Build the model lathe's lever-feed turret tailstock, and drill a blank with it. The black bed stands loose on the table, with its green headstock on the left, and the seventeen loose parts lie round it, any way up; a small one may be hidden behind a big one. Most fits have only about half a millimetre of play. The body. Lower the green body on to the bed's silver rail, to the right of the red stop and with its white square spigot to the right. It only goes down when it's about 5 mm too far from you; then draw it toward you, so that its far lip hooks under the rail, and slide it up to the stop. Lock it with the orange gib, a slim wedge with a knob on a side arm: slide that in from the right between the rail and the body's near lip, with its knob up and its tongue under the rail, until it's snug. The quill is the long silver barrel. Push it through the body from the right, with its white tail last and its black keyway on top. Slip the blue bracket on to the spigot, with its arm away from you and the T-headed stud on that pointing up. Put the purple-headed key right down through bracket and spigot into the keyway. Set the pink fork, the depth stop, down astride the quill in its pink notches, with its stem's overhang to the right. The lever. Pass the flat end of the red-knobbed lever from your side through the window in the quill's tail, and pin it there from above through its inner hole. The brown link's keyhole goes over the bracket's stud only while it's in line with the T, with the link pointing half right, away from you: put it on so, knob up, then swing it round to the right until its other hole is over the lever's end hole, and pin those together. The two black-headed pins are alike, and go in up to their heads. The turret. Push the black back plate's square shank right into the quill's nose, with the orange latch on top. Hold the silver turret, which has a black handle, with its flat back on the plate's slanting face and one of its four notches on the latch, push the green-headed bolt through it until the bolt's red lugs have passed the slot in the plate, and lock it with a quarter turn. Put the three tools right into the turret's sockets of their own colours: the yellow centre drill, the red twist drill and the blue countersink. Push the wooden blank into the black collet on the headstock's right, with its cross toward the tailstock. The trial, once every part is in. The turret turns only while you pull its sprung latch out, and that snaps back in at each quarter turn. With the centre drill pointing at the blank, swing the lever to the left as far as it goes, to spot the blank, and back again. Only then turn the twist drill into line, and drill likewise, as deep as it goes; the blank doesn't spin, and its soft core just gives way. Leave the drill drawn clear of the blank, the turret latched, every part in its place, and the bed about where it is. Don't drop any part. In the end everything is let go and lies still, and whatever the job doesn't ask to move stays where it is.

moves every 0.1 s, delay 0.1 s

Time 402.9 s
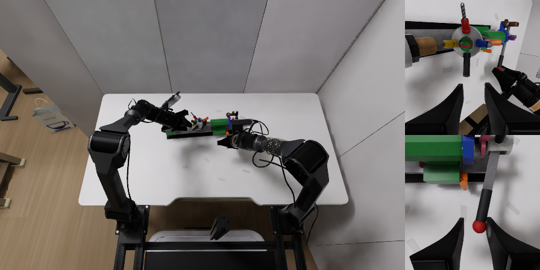C563 R538742363496591542600500509029 L488724371573568506567427511027

R495500501
R494500500
R493500501
R494500500
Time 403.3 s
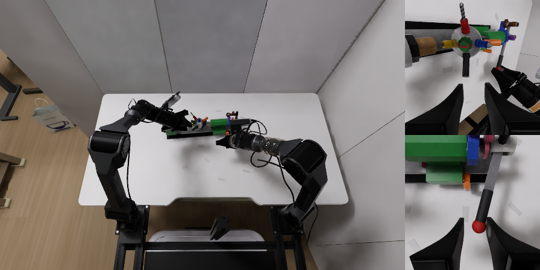C563 R536742363497591542600499509029 L488724371573568506567427511027

R493500500
R492500501
R493500501
R493500501
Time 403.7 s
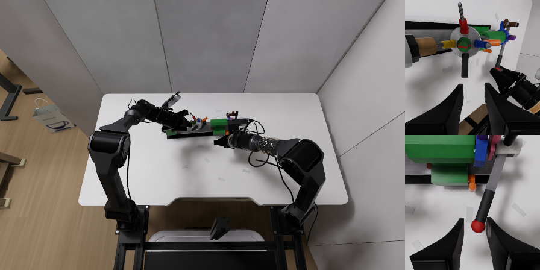C563 R534742363498591542600498509029 L488724371573568506567427511027

R492500501
R493499501
R492499501
R491499502
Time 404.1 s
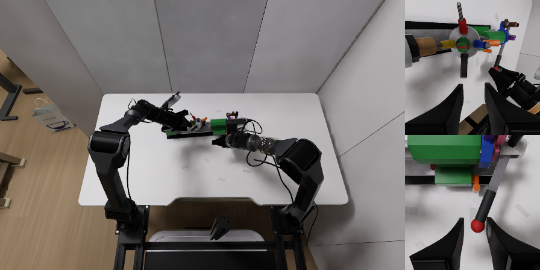C563 R532742363498591542600498509029 L488724371573568506567427511027

R492499502
R494499501
R495499501
R496499501
